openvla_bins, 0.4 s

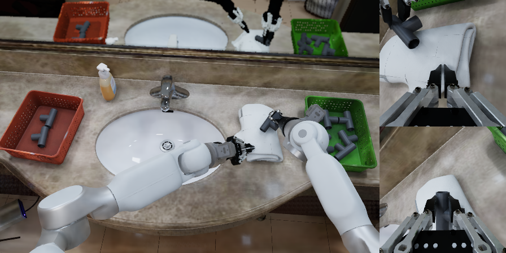R 291 -38 1138, -8 -24 97, 75 62 22, 22. L 214 72 1111, 71 -5 70, 21 97 -15, 6. Camera 1001, 0 -56 -83

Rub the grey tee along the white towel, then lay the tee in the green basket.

129 91 167 128 128 128 37 129 128 128 128 128 128 14
